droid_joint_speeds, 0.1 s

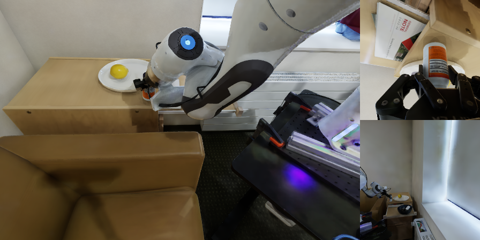R joints 87 60 -48 -124 16 186 59, 573 302 106, 67 -16 -73, 24 97 1, 49. Camera 102 619 503, 48 -51 -71, -68 -73 6

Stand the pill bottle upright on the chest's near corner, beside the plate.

[-0.03, -0.01, 0.02, 0.03, -0.03, -0.03, -0.02, 0.89]
